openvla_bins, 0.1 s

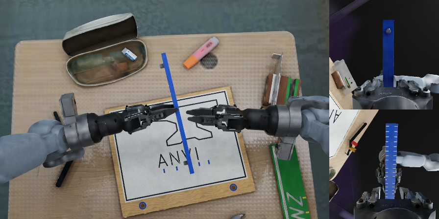R 62 14 1144, -100 -6 -6, 4 31 -95, 43. L 19 -2 1134, 97 -24 -3, 5 32 -95, 24. Camera 1324, 0 -29 -96

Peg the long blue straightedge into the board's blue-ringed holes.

126 128 128 128 128 128 109 128 128 128 128 128 128 30
